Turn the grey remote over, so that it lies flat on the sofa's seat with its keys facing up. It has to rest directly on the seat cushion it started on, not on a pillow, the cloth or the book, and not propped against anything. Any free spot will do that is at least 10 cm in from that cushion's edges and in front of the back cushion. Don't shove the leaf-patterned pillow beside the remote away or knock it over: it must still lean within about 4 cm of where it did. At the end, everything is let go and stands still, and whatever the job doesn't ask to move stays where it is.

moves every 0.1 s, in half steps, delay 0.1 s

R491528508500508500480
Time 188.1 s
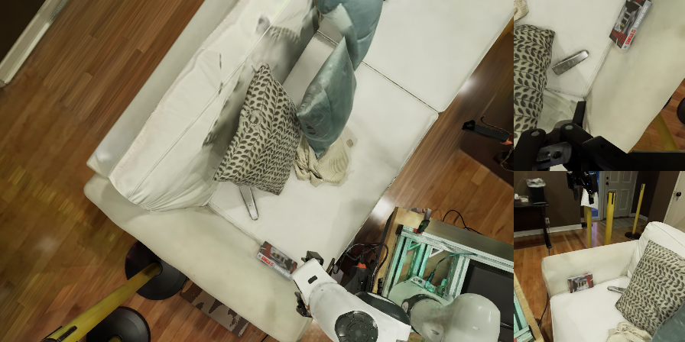C587 R525733189486599502480499402088e643637146

R481554516499516498480
R472580524499522498482
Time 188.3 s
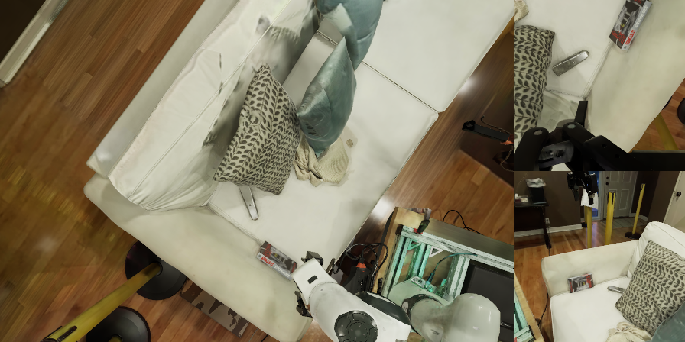C587 R525734189486599502479499402081e642636146

R474570523499520498493
R469574526501522497500
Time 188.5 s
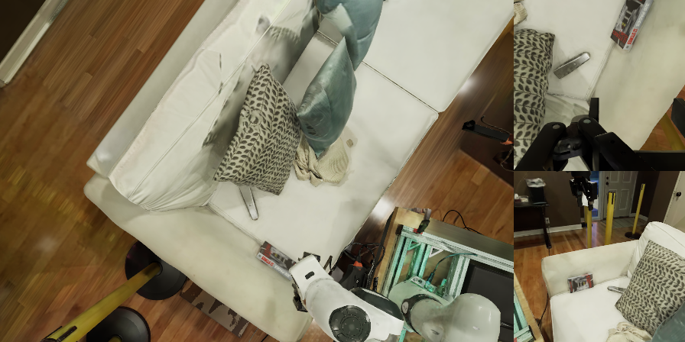C587 R524739190487599502475499403068e638636147

R466576525501524497500
R461584528501526497500
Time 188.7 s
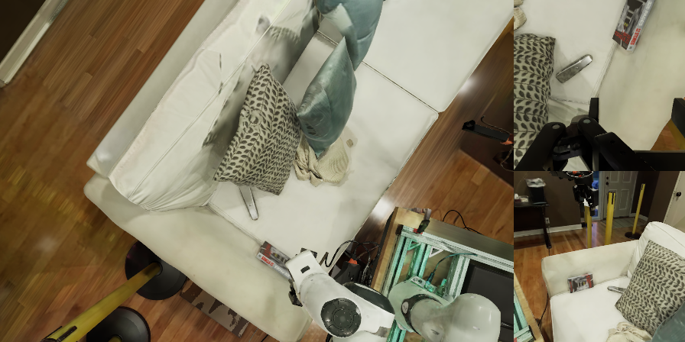C587 R522745192488599503471499404068e633635149

R468566524501520497500
R467570527501522497500
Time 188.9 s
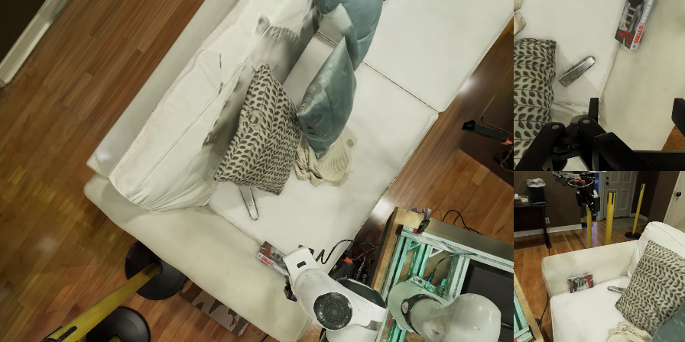C587 R521749193488599503466499406069e629635150

R462572530502524499500
R457578533502526499500
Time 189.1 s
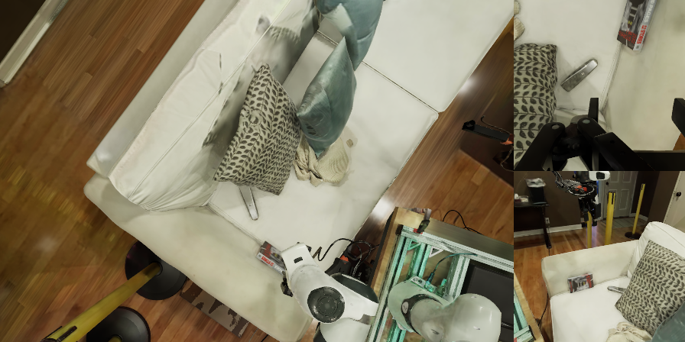C587 R520755194489599503462499407069e624635152

R461562528501520497500
R461568528501520497500
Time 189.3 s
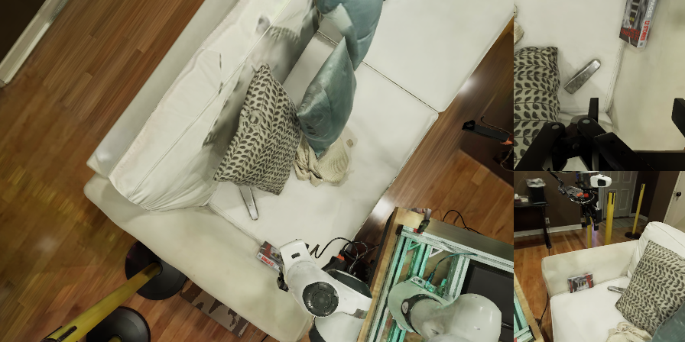C587 R518760195489599504457499410069e619635153

R457572530501524497500
R454582532501526497500
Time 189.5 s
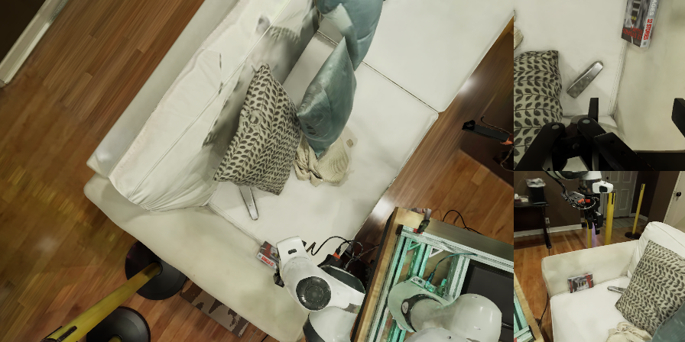C587 R516766197491600504452499413069e612636156

R460566526502520499500
R459572529502520499500
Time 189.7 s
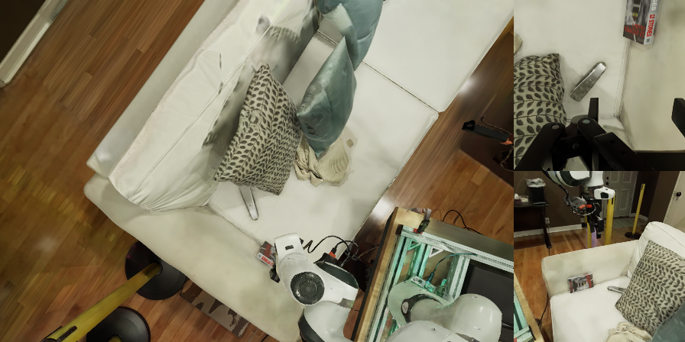C587 R515772198492600504447499416069e607637158

R457576530502522499500
R455584534501526497500
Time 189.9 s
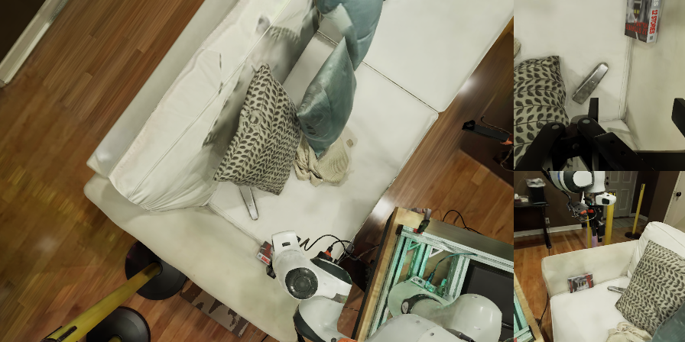C587 R513776199492600504444499417069e602639159

R462568530501520497500
R460574531501522497500
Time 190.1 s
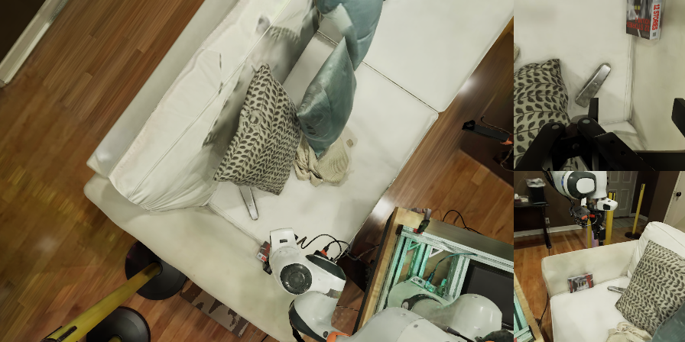C587 R512781200493600504439499421069e597641161

R460578534502524499500
R456586536502526499500
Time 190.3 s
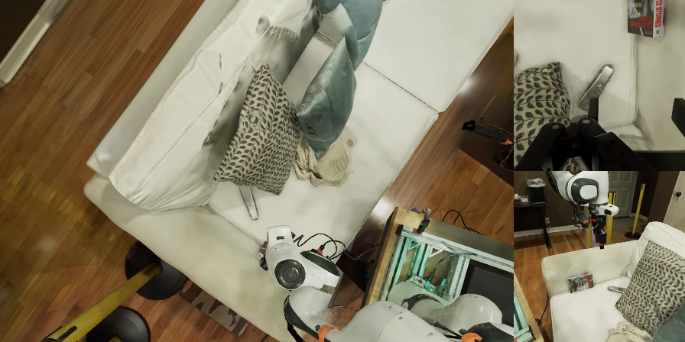C587 R510787202495600504436500423069e592643163

R463570532502520499500
R462576530502520499500
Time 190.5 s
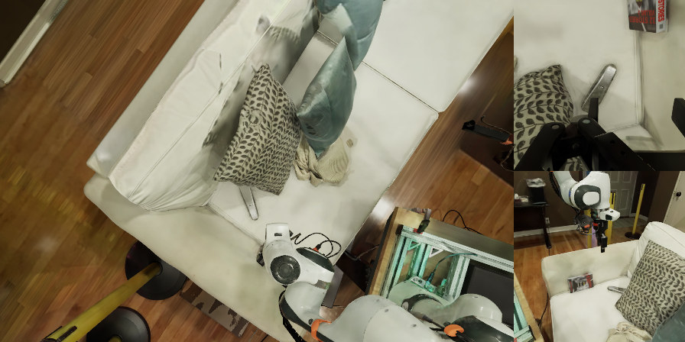C587 R508794204496600504431500428069e586647166

R460580531502524499500
R457588533502526499500
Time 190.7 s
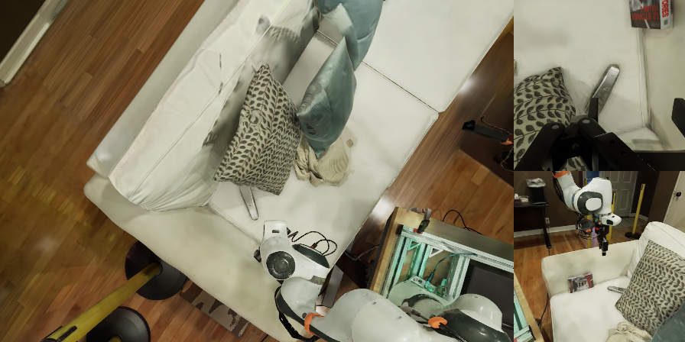C587 R507799205497600505428501431069e581650167

R463572527502522499500
R460576526502522499500
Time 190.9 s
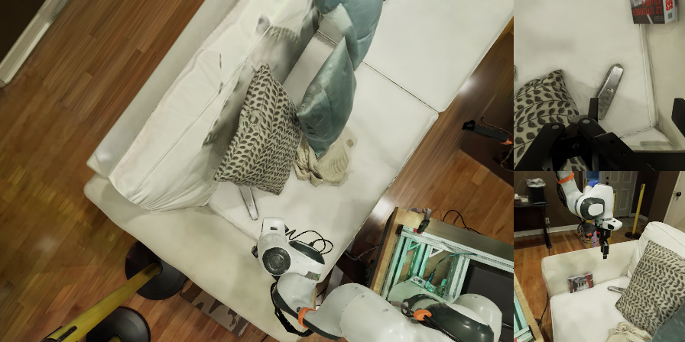C587 R505804207498600505424501435069e576654169

R459580525500524500500
R456590528500528500500
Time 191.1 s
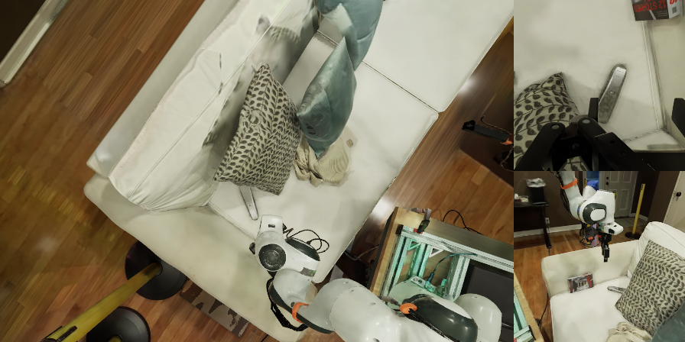C587 R505809208499600505422502438069e573657170

R462574525501522502500
R463578527503522501500
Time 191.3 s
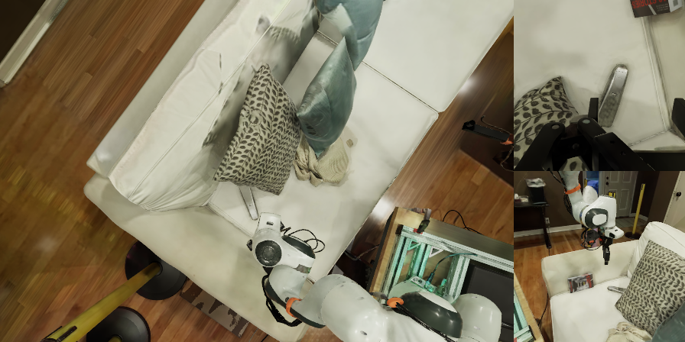C587 R503814209500600504418502442069e569661171

R461582528502524499500
R459590529502528499500
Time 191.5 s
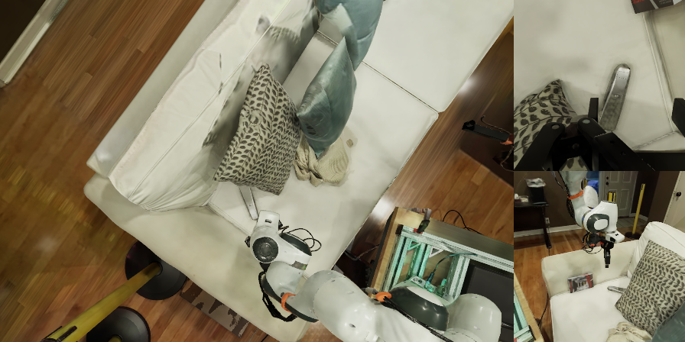C587 R501821211500600504415503447069e565667173

R463574524502522499500
R463580524502522499500
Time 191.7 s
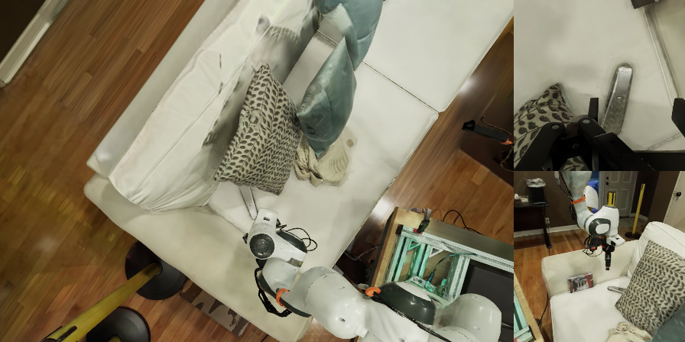C587 R500826212501600504412503452069e562672174

R463584524502524499500
R463592527502528499500
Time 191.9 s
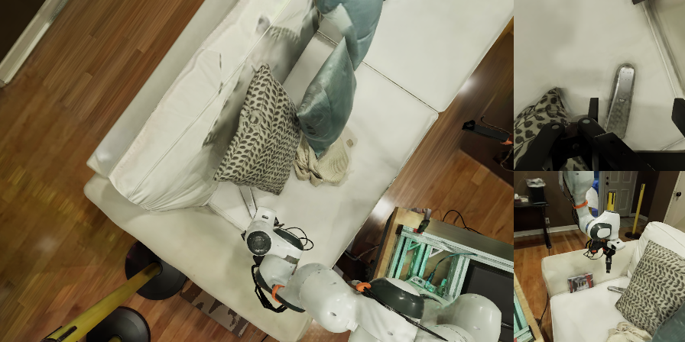C587 R499832213502600504410504456069e559677174

R468574524502522499500
R468580524502514499500
